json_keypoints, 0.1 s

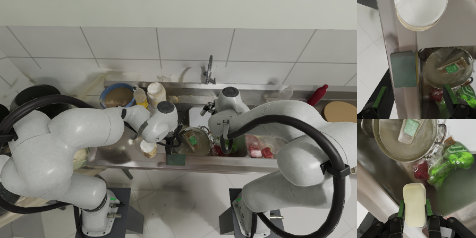R 357 -240 128, 0 -1 -100, 83 -55 0, 35. L 269 27 138, -2 0 -100, 100 -7 -2, 90. Camera -183 -40 1129, 53 2 -85, 1 -100 -2
{"right": {"points": [357.1, -239.0, 248.3, 334.0, -224.7, 128.3, 379.7, -255.1, 128.4]}, "left": {"points": [271.1, 26.8, 258.4, 323.6, 23.2, 137.3, 213.7, 30.5, 139.6]}}

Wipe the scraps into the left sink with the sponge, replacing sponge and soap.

{"right": {"points": [357.2, -239.0, 248.3, 348.4, -234.4, 128.3, 365.1, -245.4, 128.3]}, "left": {"points": [243.5, 11.9, 231.9, 298.3, 7.3, 111.8, 188.1, 15.4, 112.0]}}
